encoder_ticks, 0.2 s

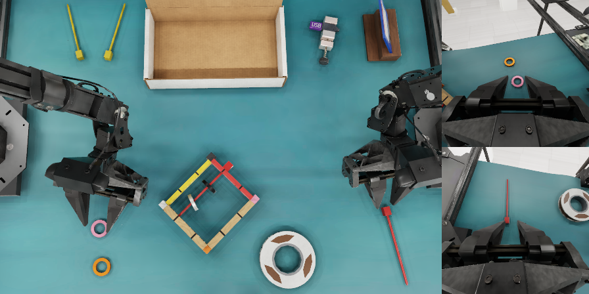R joints -11 1 61 52 61 -151, -114 -289 47, -72 -12 -68, -18 98 2, 26. L joints 6 19 44 -58 72 154, -142 225 41, -84 22 -50, 26 97 0, 37. Camera -166 4 766, 21 0 -98, -2 -100 0
1926,2056,2747,2641,2740,334,26,2113,2265,2551,1383,2867,3799,37

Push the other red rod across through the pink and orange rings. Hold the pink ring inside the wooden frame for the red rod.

1928,2059,2761,2641,2742,333,26,2113,2265,2551,1383,2867,3800,36
